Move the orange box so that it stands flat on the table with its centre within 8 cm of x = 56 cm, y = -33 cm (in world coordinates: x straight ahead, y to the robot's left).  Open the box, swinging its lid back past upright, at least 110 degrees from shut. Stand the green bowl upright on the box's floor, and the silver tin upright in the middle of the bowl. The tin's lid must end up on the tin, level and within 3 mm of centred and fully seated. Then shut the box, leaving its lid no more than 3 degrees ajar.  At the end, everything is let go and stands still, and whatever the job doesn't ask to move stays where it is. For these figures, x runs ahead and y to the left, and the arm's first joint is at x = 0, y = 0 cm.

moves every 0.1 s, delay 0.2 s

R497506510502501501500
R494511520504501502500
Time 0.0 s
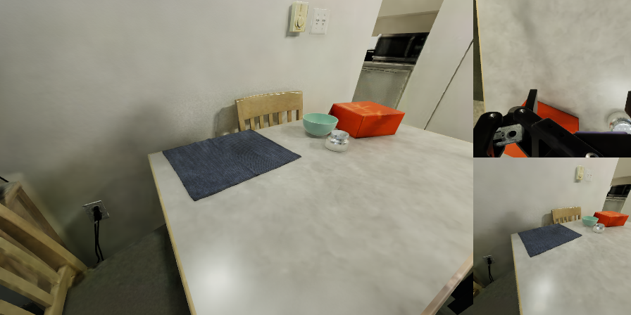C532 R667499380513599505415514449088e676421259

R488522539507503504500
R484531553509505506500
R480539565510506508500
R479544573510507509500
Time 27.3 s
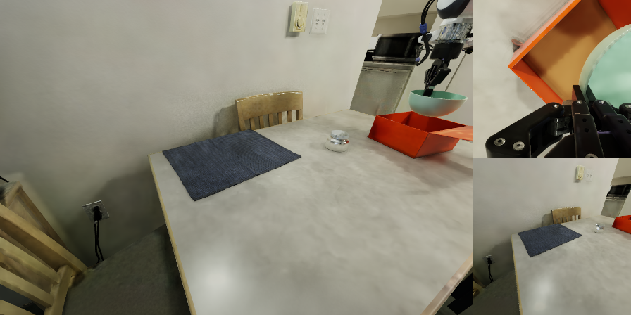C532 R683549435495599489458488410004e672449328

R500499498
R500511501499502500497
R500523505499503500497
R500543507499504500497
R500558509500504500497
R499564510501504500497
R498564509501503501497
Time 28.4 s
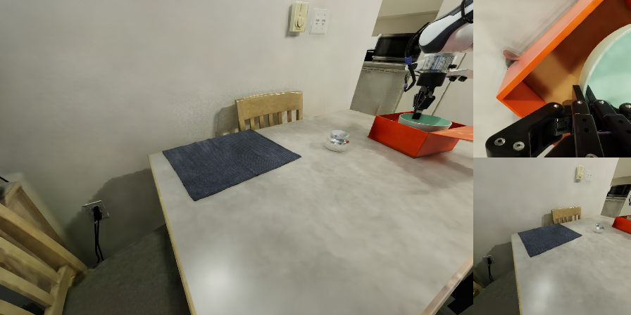C532 R684575435496599486457485411004e672460335

R496513506503503502497
R496507506502503502497
R496503506502503502497
R496501505502503502497
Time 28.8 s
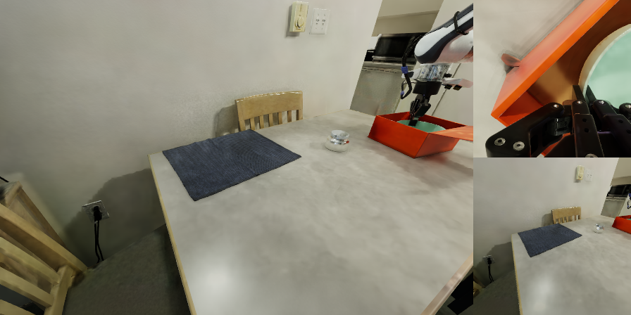C532 R684580436496599486456486411004e672463337

R496500504502503502524
R496501503502503502524
R496501503502502502521
R498501502501502501511
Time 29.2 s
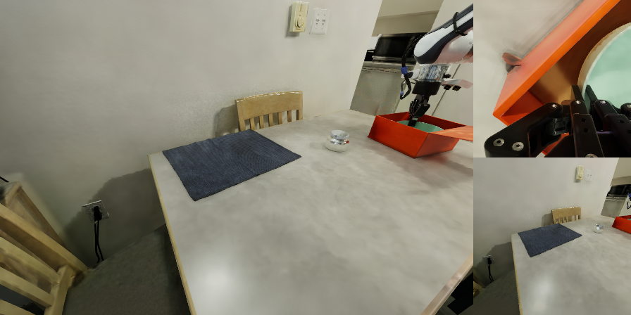C532 R683580436495599487456486411011e672463337

R499502500
hold
hold
hold
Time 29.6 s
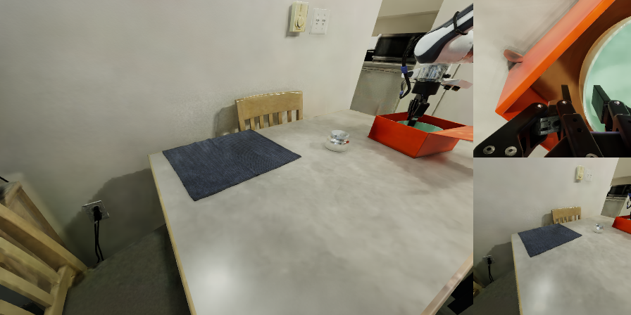C532 R683580437494599488454486412027e673463337

hold
hold
hold
hold
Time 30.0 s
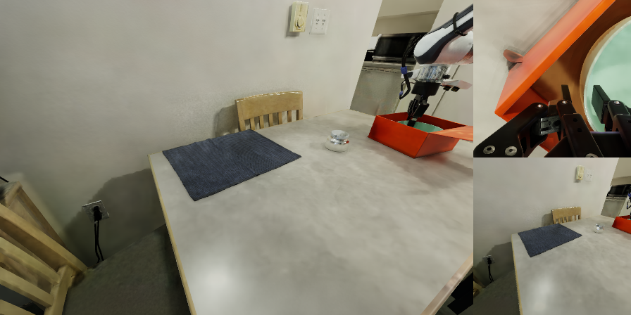C532 R683581437494599488454486412027e673463337

R499489495
R499479492
R499461489
R498445486
R484434480500503499540
R469431475499507499540
R445450471500513498540
